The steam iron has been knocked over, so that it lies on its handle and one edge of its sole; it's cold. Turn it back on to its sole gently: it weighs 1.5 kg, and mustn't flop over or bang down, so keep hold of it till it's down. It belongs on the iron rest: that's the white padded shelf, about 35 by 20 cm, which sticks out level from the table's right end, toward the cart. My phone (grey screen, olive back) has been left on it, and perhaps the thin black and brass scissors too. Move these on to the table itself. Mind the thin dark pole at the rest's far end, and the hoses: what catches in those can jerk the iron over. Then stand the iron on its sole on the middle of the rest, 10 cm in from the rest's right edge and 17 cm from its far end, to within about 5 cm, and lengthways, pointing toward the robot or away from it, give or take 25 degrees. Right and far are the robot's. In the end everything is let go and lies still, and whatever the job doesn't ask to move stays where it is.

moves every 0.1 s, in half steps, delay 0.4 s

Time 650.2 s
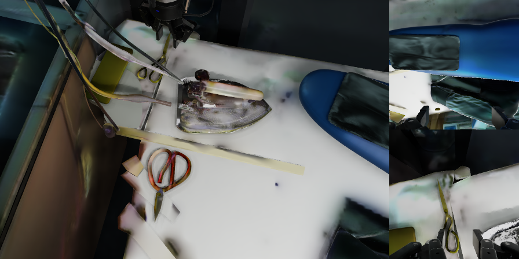C566 R489692400499600505588503452043 L652609334478588458589500453088

R495510503
R496504502
hold
hold
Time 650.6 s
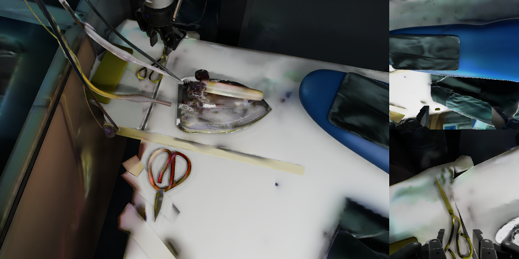C566 R485701401500600500581500442043 L652609334478588458589500453088

hold
hold
hold
hold
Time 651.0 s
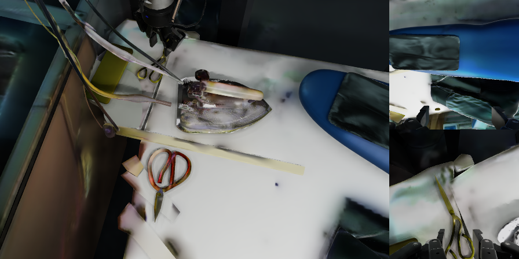C566 R484702401499600500580501441043 L652609334478588458589500453088

R501520502
R501542502499498498500
R499562503
R499576503
R501572502
R501564502
R501546502
R500528500
R500516500
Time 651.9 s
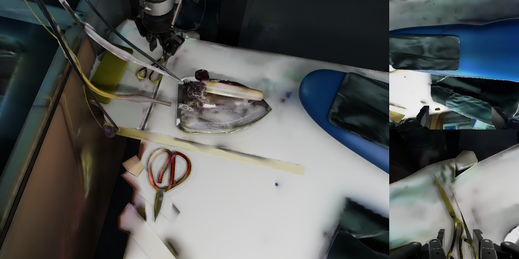C566 R484709402500600500581500441043 L652609334478588458589500453088

R502508499
R502504499
hold
hold
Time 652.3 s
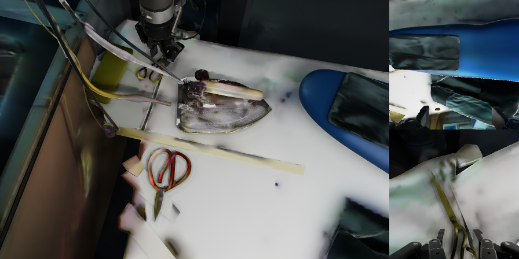C566 R484714402500600500581500441043 L652609334478588458589500453088

hold
hold
R500500500
R500502500
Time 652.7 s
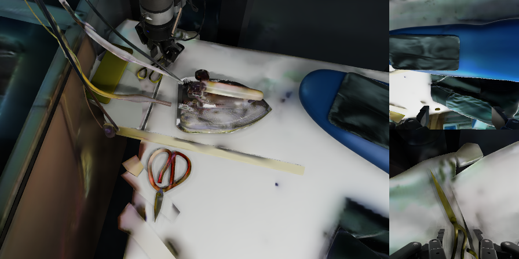C566 R484715402500600500581500441043 L652609334478588458589500453088

R500504500
R500506500
R500506500
R500506500
R500506500
R500500500
hold
R501498502
R501496502
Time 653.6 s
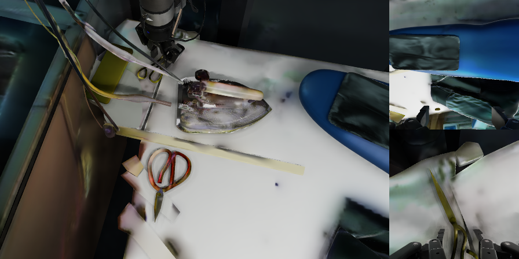C566 R484716402500600500581500441043 L652609334478588458589500453088

R501494502
R500492500
R497492499
R497494499
R497494499
R497496499
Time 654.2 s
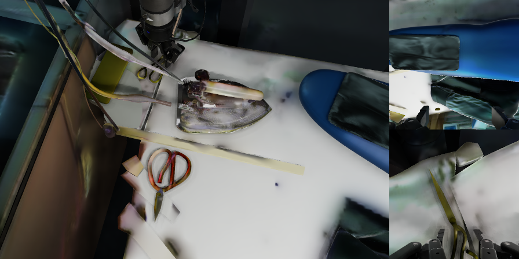C566 R485715402500600500581500441043 L652609334478588458589500453088

R497496499
hold
hold
hold
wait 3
